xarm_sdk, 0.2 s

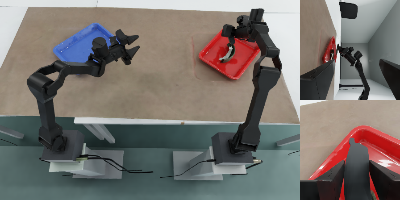R 636 -477 79, 69 13 -71, -1 -98 -19, 30. L 451 58 193, 56 -83 1, 0 1 100, 64. Camera -158 -8 835, 43 0 -90, 1 -100 1
right.set_servo_cartesian([635.8, -477.0, 78.7, -165.1, -42.4, -10.6])
right.set_gripper_position(300)
left.set_servo_cartesian([450.9, 58.2, 192.5, 89.7, 0.2, 34.1])
left.set_gripper_position(636)

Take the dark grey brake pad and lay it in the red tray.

right.set_servo_cartesian([618.1, -521.5, 70.1, -174.2, -38.6, -2.2])
right.set_gripper_position(96)
left.set_servo_cartesian([450.9, 58.2, 192.7, 89.8, 0.3, 34.1])
